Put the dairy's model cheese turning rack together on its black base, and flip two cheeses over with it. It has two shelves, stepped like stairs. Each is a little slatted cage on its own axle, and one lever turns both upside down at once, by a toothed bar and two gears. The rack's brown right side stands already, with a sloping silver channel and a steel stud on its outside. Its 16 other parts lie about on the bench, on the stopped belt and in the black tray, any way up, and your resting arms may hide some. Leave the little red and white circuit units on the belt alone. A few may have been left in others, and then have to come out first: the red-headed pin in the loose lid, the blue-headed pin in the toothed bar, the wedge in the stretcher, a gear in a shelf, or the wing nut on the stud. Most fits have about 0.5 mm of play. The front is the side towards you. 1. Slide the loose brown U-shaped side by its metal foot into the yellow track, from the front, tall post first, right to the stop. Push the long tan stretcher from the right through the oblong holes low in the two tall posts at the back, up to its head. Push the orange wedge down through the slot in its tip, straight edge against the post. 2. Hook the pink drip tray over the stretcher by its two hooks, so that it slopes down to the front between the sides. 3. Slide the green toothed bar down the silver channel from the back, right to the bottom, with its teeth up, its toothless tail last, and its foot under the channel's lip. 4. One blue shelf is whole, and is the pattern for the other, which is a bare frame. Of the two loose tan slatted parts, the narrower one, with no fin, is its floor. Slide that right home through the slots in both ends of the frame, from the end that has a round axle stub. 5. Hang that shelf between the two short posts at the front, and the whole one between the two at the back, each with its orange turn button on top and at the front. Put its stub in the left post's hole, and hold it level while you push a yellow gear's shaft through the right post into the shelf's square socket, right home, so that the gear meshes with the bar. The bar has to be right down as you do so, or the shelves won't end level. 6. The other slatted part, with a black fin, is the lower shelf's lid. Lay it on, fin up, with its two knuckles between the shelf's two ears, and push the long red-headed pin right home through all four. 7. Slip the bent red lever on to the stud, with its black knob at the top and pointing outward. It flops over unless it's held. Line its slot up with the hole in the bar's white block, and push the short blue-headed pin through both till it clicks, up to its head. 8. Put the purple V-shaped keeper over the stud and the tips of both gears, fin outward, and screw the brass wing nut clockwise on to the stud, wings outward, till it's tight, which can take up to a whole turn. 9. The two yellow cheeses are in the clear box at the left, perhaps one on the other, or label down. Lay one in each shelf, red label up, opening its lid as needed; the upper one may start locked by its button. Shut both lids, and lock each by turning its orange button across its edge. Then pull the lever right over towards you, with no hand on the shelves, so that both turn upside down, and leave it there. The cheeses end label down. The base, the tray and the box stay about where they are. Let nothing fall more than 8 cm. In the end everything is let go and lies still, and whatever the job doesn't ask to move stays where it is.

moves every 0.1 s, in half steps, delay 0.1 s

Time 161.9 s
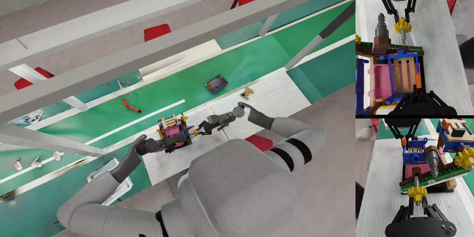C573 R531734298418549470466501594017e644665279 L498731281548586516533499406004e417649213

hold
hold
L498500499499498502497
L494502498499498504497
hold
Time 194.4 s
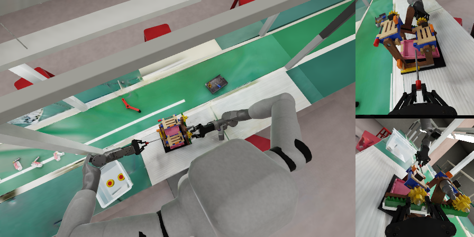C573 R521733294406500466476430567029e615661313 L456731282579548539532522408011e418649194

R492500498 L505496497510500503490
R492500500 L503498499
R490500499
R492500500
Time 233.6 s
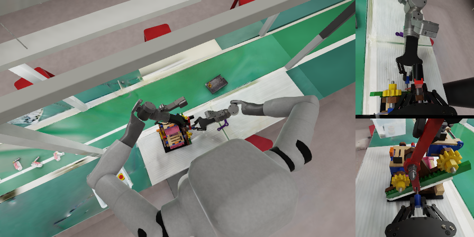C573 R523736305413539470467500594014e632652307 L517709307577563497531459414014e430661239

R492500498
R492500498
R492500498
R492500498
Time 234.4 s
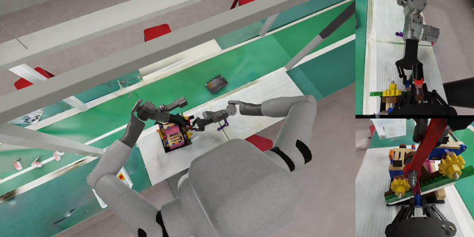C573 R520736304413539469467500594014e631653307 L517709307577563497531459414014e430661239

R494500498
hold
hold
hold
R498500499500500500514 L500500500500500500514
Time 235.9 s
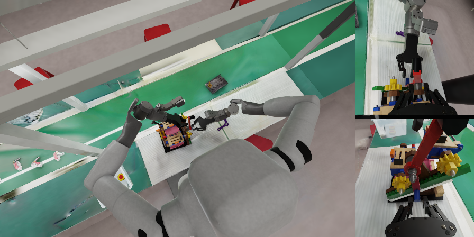C573 R525735305414541469465499594021e633650307 L513706306577564497531459414027e428658236

R559498527539476489500 L424476449509500511524
R564504529546468487500 L410486432510498516506
R566504531547464483500 L403500423505496516500
R564502531547464483500 L403506423503492516500
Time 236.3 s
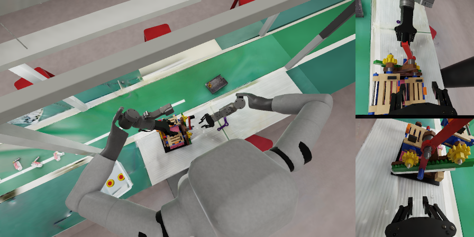C573 R538736310426558467446476581021e638643305 L496702295571570502535467412057e419651221

R563502532545462483500 L401514423502490515500
R564504531542460480500 L403518421501490517500
R564504531541460477500e516488484 L403520421499490516500
R562502528541460477500e516490484 L404520419499490516500
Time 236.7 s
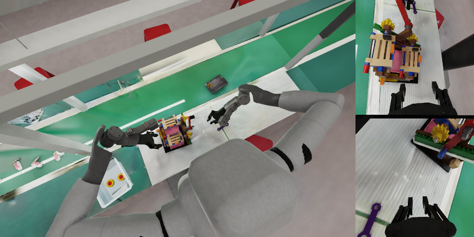C573 R552738316446579470421464550021e641637303 L475705280562578508544474414057e416642198

R566506525538458474500 L402522419499488516500
R568508524534458471500 L404522419497488516500
R562504528532458470500 L403522421497488516500
R566504525531458468500 L403520421497490516500
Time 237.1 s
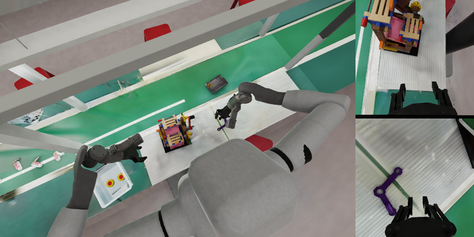C573 R567740322472594482404474513021e643635301 L455709264551585513554480418057e419631180

R559504521528464471500 L402522419497490518500
R552504514522470476500 L401524421497490516500
R539504510514478481500 L401528421499488516500
R528504505509486484500 L401532421498488518500e527442473
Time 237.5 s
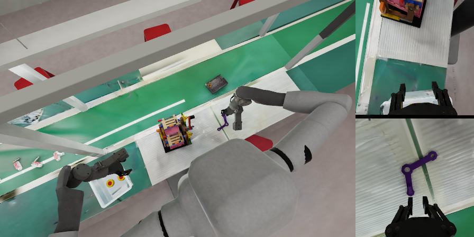C573 R578741328494600498401494486021e644634300 L435713249540590515561487422057e426621168

R515502500505492491500 L408546425497486518500e518448489
L414560427494486519500
L440570443497484516500
L464574461500484515500
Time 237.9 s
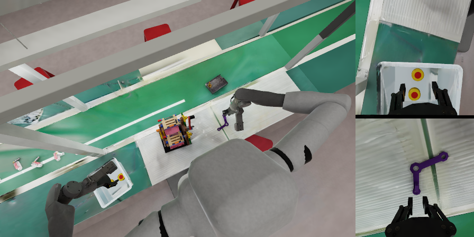C573 R581742328499600501402500481021e644634301 L416723236525595519570496428057e429614165

L485562474499488510500
L495546482499490504500
L499524491
L500510494
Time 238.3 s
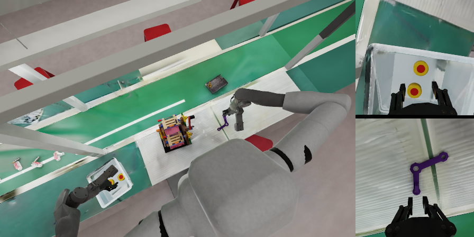C573 R581742328499600501402500481021e644634301 L412734232517596521575501434057e428614166

hold
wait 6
R501510498
R501520496
R500532492
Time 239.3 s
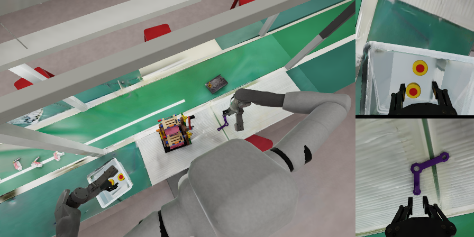C573 R581743328500600501402500480021e643635301 L412735231517596521576501435057e428615166

R501540490500504500500
R500542492
R501540496
R501526498
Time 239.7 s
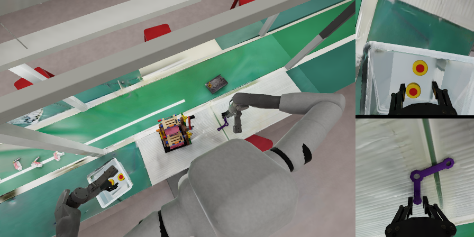C573 R581750327499600501402500481021e642637302 L412735231517596521576501435057e428615166

R501514498
R500508500500500500480
R499504502500500500480
R498502499500500500490
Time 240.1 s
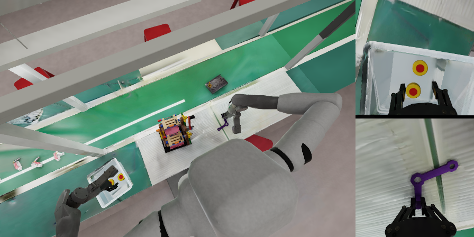C573 R582752327500600501402500481009e641638303 L412735231517596521576501435057e428615166

R498502499500502500494
R498502499500502500494
R498502499500500500494
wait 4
R498482499
R498460499
R486456498491510510493
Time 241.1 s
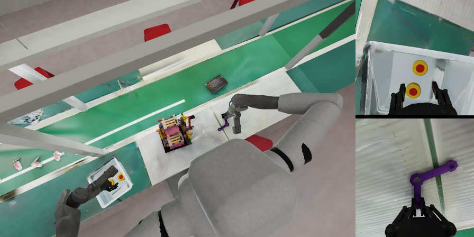C573 R582750326500600500402500481008e642638302 L412735231517596521576501435057e428615166

R473462494481520519493
R465474491475530526493
R457482489470536530493
R458484487466538529493
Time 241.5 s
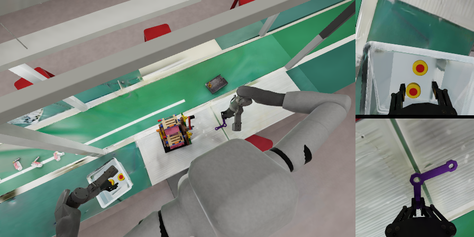C573 R575743322483597485401483499008e644635300 L412735231517596521576501435057e428615166

R461486484464540528493
R462488482462540526493
R462490480459540523493
R460490479458540520493
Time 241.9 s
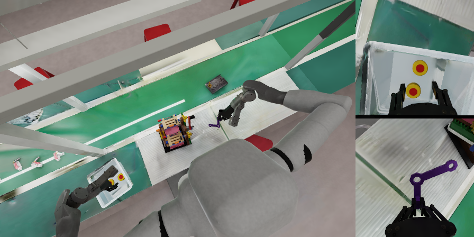C573 R565739318457584468412467534008e644636300 L412735231517596521576501435057e428615166

R460492479458538520493
R461492477456536520493
R462492475453536517493
R464494474452534514493e489536501
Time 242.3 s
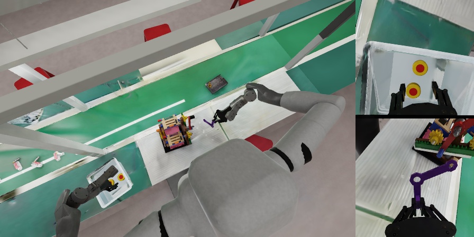C573 R556736314434563459432471567008e642640302 L412735231517596521576501435057e428615166

R462494473450532514493e490540499
R460494473447532515493
R462494473448528513493
R463494472446524512493
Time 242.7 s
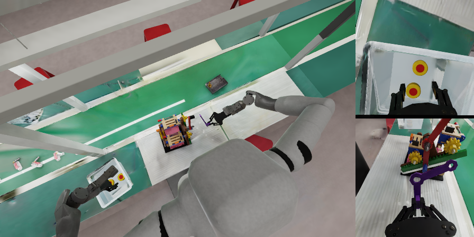C573 R547732309417538459453495588008e639647302 L412735231517596521576501435057e428615166

R461494471445524514493
R463496470446520512493
R463496470446516512493
R466498475455512511493
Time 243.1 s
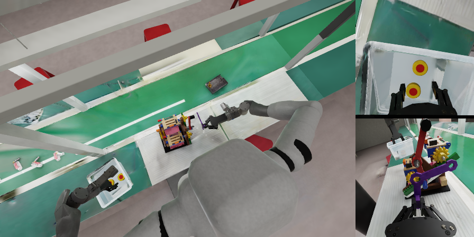C573 R538729305408512463467527591008e635655302 L412735231517596521576501435057e428615166

R468500475463510509493e485542483
R466500481480506504493e490530486
R464502482492500500493
R477500493
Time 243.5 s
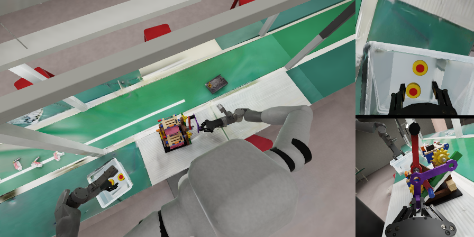C573 R532729300406500467471543585008e632662300 L412735231517596521576501435057e428615166

R490498497
hold
hold
hold
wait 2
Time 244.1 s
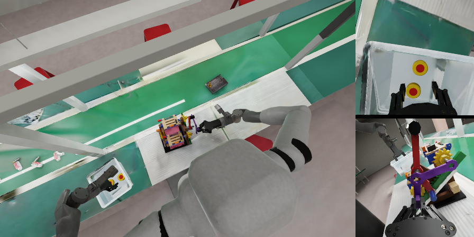C573 R530729299406500467470544585008e631663300 L412735231517596521576501435057e428615166

hold
R495500503
R491502501
R494502500
hold
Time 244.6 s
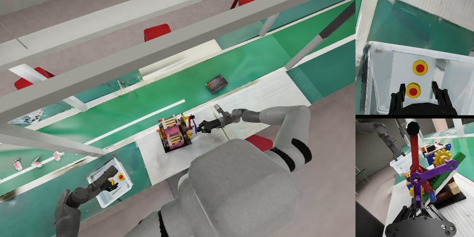C573 R529729299406500467470544585008e630663301 L412735231517596521576501435057e428615166

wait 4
R496500499
R492500498
R490498497
R490498497
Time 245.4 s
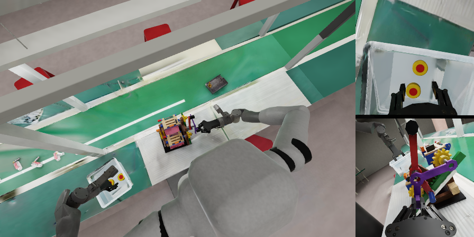C573 R528729300406500467471544585008e630664301 L412735231517596521576501435057e428615166

R491498495
R491498495
R491498495
R491500495
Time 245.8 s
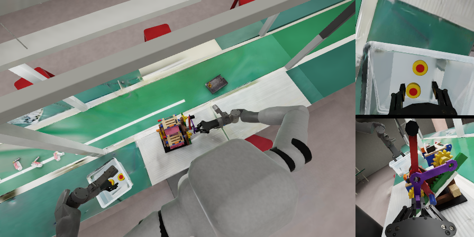C573 R526729299406500467471544585008e630664301 L412735231517596521576501435057e428615166

R500500500
R500500500
hold
hold
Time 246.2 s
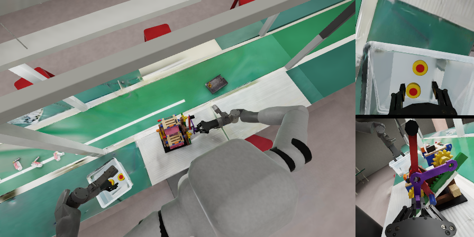C573 R526729299406500467470544585008e629664301 L412735231517596521576501435057e428615166

hold
R503498499
R504498495503500499493
R503498497
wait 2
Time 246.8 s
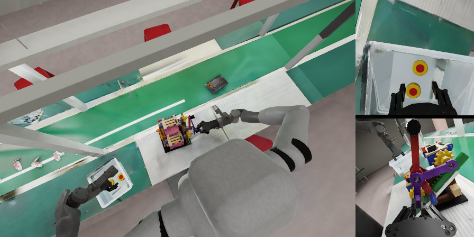C573 R526729299406501467471544585008e630664301 L412735231517596521576501435057e428615166

hold
R500500500
R496500499
R495500496
R493500496
R495498496
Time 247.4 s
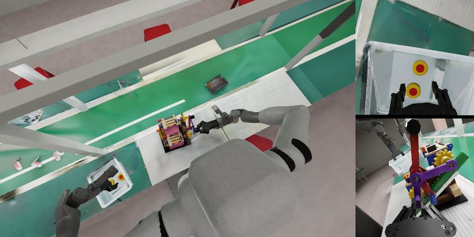C573 R526729299406502467471544585008e630663301 L412735231517596521576501435057e428615166

hold
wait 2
R496500499
R495500496
R493500496
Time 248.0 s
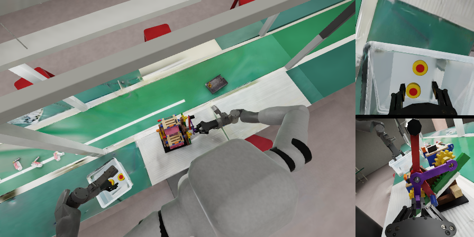C573 R525729298406501467471543585008e630664301 L412735231517596521576501435057e428615166

R491500495
R491500495
R491500495
R491500495
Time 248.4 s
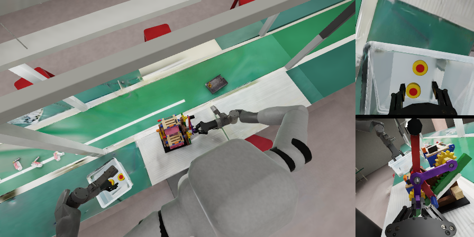C573 R524729298406501467471543585008e629664301 L412735231517596521576501435057e428615166

R491500495
R495500496
R497498497
hold
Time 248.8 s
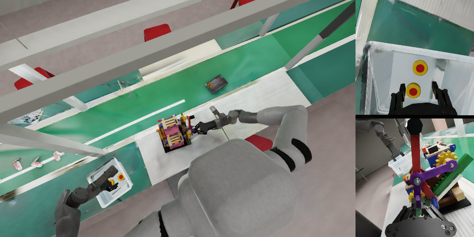C573 R523729297406501467471543585008e629664301 L412735231517596521576501435057e428615166

hold
hold
R498498499500500500514
R498500499500500500507
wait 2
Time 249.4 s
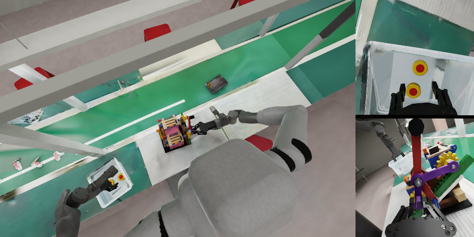C573 R522728297406501467471543585015e629664301 L412735231517596521576501435057e428615166

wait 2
R520502509
R539502515
R549504536503498490540
R548504553506496481540
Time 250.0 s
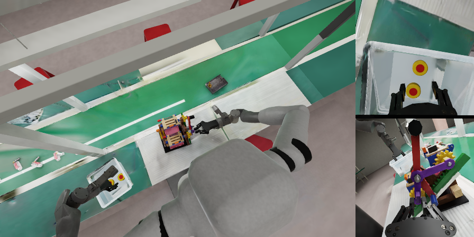C573 R527729299406502466470544585021e630662301 L412735231517596521576501435057e428615166

R543504589515494467528
R540506607518492455510
R534502624523492453500
R534500626524492451500
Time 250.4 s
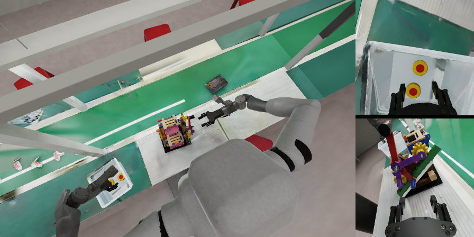C573 R537732316413531462477543587054e633653305 L412735231517596521576501435057e428615166

R533500630526494451500e491472522
R533498630528494452500e480482523
R527496626530494453500
R526496624530492453500
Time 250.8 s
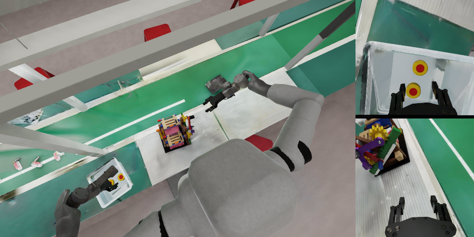C573 R545734341434568466487533593055e630647310 L412735231517596521576501435057e428615166

R527496620530492453500
R526496617530492451500
R526496611530490453500
R525496608531488455500
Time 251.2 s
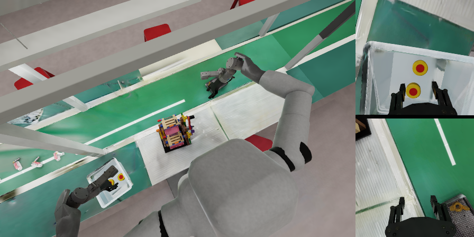C573 R552735365466592481489517598055e619642319 L412735231517596521576501435057e428615166

R525498594527490460500
R520496577522492465500
R516498555515494473500
R511498539512494483500
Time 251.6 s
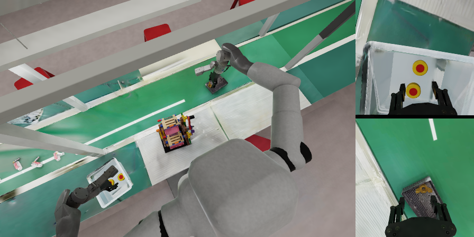C573 R557735383494600497485502599055e605639325 L412735231517596521576501435057e428615166

R509500519505498491500
R503500505
hold
hold
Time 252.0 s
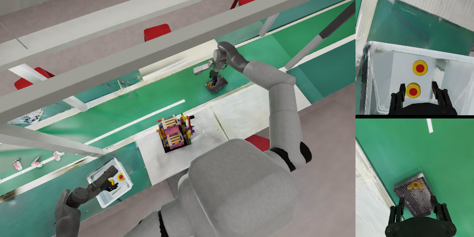C573 R558735386500600500483500599055e601639326 L412735231517596521576501435057e428615166

hold
R501510498
R501520498
R499534496
R500544494
